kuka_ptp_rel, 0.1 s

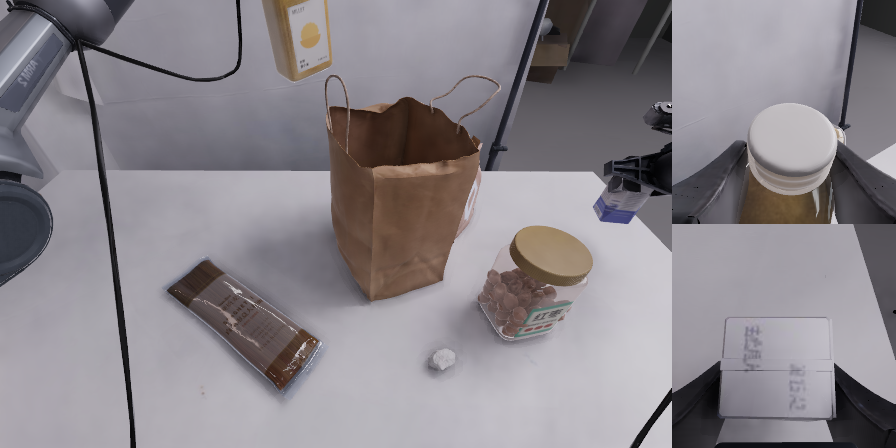R joints -10 111 -81 16 31 -24, 471 -481 145, 61 -11 -79, -19 -98 -1, 50. L joints -21 119 -137 -21 39 17, 547 80 437, 81 -53 -24, -55 -84 0, 41. Camera 10 0 479, 74 3 -67, 3 -100 -2

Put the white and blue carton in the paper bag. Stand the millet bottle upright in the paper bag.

R: GRIP(8.1)
L: PTP_REL {A1 -1.43, A2 -1.07, A3 1.46, A4 -0.54, A5 -0.29, A6 0.57}
L: GRIP(0.0)
